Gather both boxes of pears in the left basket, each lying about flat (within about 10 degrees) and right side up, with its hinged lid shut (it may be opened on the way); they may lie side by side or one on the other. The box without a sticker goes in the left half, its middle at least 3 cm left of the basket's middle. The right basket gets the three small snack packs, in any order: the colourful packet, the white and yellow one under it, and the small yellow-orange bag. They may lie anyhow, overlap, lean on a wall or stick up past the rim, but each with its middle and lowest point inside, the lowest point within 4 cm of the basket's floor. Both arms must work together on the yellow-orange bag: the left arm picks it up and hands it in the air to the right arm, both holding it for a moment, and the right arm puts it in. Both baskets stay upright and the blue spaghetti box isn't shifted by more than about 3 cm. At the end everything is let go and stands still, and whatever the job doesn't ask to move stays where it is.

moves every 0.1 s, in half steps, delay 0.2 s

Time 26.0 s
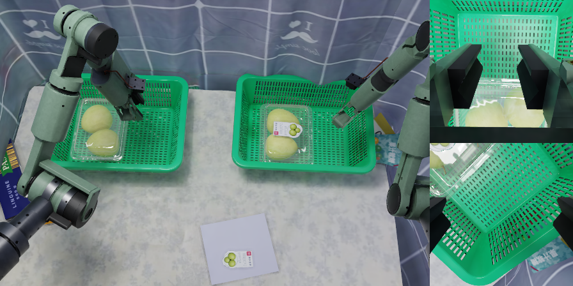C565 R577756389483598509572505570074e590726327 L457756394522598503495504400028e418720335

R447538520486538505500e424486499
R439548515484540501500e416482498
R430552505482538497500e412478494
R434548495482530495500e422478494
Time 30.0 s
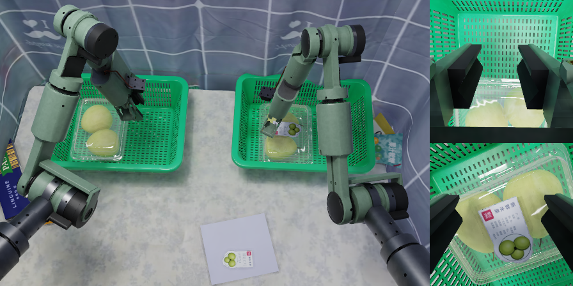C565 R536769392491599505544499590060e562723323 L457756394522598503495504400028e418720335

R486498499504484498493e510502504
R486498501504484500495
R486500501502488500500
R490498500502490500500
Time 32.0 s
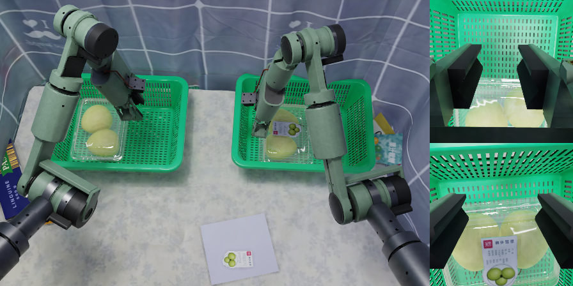C565 R527768392490599510514492599052e563723324 L457756394522598503495504400028e418720335

R494500500502496500500
R496500500502494500500
R496500500
hold
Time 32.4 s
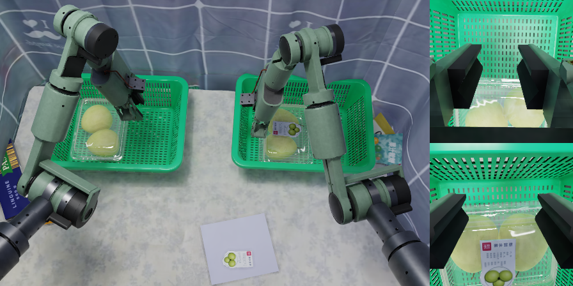C565 R526768392490599510510491599052e563723324 L457756394522598503495504400028e418720335

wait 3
R500512500
R500524500
R500522500
R498522500
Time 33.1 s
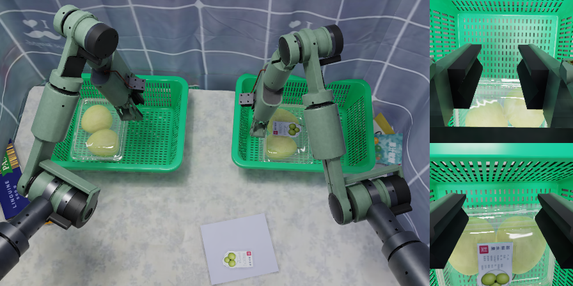C565 R525769393490599511509490599052e563723323 L457756394522598503495504400028e418720335

R498524500
R498528498
R498528500
R498522500500498498500
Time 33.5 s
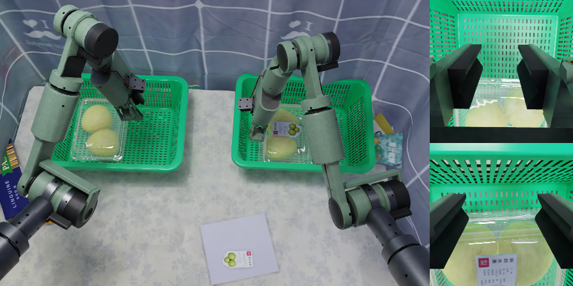C565 R525774393490599511509490599052e563726322 L457756394522598503495504400028e418720335

R490518500
R482518501
R486514499
R484506499
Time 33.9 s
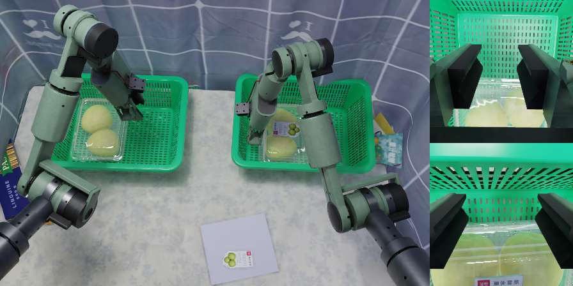C565 R523779392490599510508490599052e562727321 L457756394522598503495504400028e418720335

R476500499e496492506
R472500497500500502500e496492506
R472500497
R474500499
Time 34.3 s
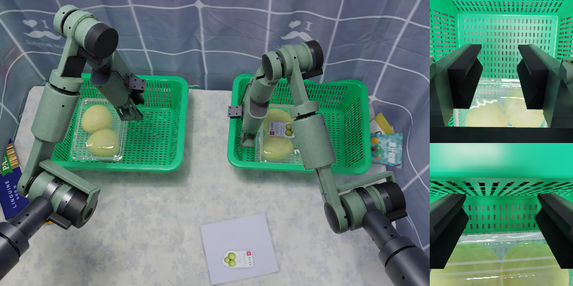C565 R519780392490599510508490599052e561726321 L457756394522598503495504400028e418720335

R472500497500502502500
R478500497
R478500497
R476500499500500502500
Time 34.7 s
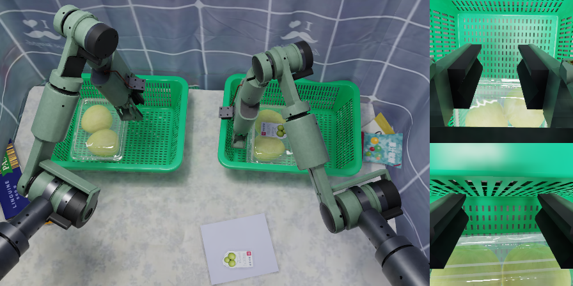C565 R514781391489599511509490599052e558725320 L457756394522598503495504400028e418720335

R472498499
R480500499
R480500497
R480498499500500502500
